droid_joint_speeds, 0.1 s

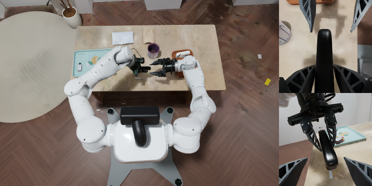R joints -52 -55 52 -58 37 4 80, 460 -84 146, 0 97 -23, 98 -5 -21, 66. L joints 25 -60 -18 -85 -15 51 -60, 462 -4 138, 6 -42 -91, -99 -12 -1, 29. Camera -39 -3 1189, 30 0 -95, -1 -100 -1

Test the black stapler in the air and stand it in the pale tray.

[-0.55, -0.14, 0.41, -0.30, 1.06, 1.55, -0.65, 0.08, 0.53, 0.32, -0.60, -0.43, -0.31, 0.31, 0.60, 0.78]
